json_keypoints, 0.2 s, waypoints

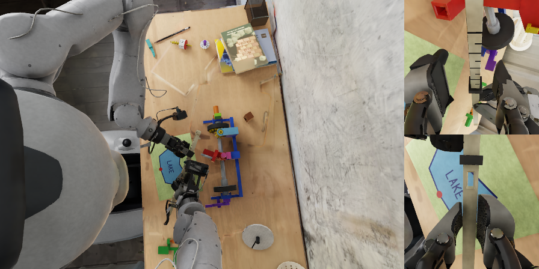R 245 -3 77, -14 63 -76, 84 -33 -43, 14. L 271 78 81, 74 -50 -45, 36 -28 89, 41. Camera 310 -26 949, 2 19 -98, 99 -10 0
{"right": {"points": [261.6, -79.1, 168.9, 230.3, 2.2, 84.7, 259.3, -9.0, 70.0]}, "left": {"points": [182.5, 137.6, 135.4, 282.1, 69.0, 108.5, 260.2, 86.1, 53.8]}}

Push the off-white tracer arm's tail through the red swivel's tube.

{"right": {"points": [261.5, -79.1, 168.9, 236.3, -0.1, 81.6, 253.2, -6.7, 73.1]}, "left": {"points": [190.7, 131.7, 132.6, 290.0, 62.9, 105.8, 268.6, 79.7, 51.8]}}
